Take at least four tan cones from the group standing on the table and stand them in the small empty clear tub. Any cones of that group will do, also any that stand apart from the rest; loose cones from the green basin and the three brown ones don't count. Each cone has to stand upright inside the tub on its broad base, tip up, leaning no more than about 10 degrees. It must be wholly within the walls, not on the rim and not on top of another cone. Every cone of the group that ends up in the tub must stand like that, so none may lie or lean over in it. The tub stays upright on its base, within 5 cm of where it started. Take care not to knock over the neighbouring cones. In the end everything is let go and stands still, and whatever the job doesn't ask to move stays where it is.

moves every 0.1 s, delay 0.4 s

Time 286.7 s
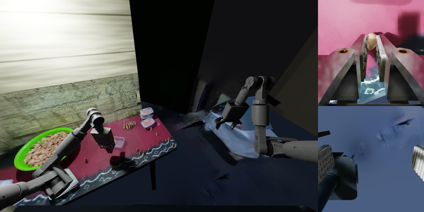C538 R605638365501600503600499500082e617608316 L422668348500600498600500492010e388622297 E500537

L508501536
L506500526501501500500
L504500515
L501505507
L500509502
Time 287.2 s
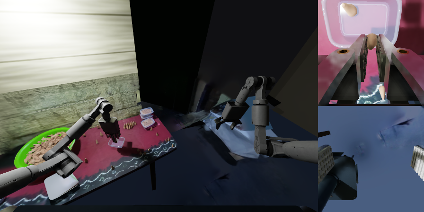C538 R605638365501600503600499500082e617608316 L427666366501600498599499488010e392614310 E500537

L500506499
hold
hold
hold
L500505500
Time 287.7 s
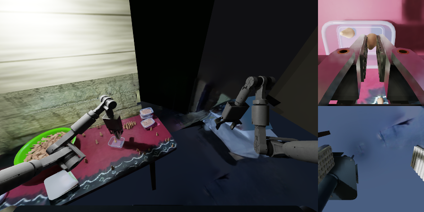C538 R605638365501600503600499500082e617608316 L428667372501600499599499487010e394611314 E500537

L500509500500501500500
L500515500
L499520500
L499519499
L500518499
L500512499
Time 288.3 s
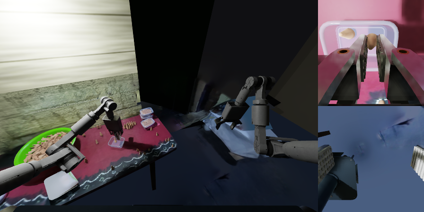C538 R605638365501600503600499500082e617608316 L428670372501600499599499487010e394612313 E500537

L500507499
L500503500499500500513
L500501500500500500513
L500500500500500500510
hold
